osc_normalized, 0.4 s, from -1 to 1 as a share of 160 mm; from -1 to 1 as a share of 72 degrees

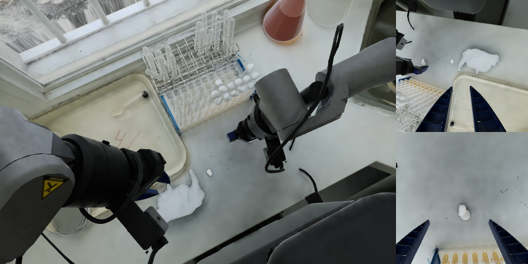R 266 -149 38, 0 0 -100, 7 100 0, 102. L 236 127 255, -27 -28 -92, -28 94 -21, 28. Camera 213 51 751, 17 -8 -98, -44 -90 0

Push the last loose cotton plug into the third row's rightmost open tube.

[-0.007, 0.016, -0.006, -0.003, 0.000, 0.002, -1.00, 0.000, 0.000, 0.000, 0.000, 0.000, 0.000, 0.44]
